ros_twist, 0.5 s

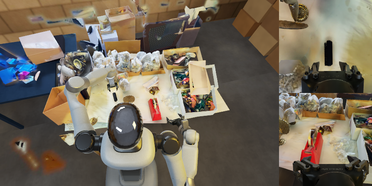R 302 -345 180, 78 21 -58, 27 -96 2, 102. L 586 172 109, -1 0 -100, -26 97 0, 58. Camera -199 -39 1368, 52 -3 -86, -2 -100 2

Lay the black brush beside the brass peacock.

right_twist: {linear: {x: 0.000, y: 0.000, z: 0.000}, angular: {x: 0.00, y: 0.00, z: 0.00}}
right_gripper: {position: 0.102}
left_twist: {linear: {x: -0.013, y: -0.003, z: -0.065}, angular: {x: -0.01, y: -0.02, z: 0.02}}
left_gripper: {position: 0.059}
